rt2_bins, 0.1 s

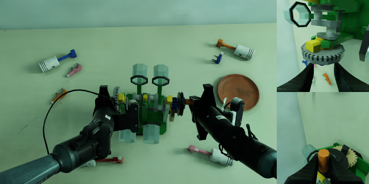R 326 -151 149, 75 22 -63, -65 4 -76, 18. L 319 104 148, 68 1 -73, -73 1 -68, 39. Camera 18 12 855, 44 0 -90, -2 -100 -1

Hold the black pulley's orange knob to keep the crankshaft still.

0 128 128 128 128 128 128 255 128 128 128 128 128 128 153
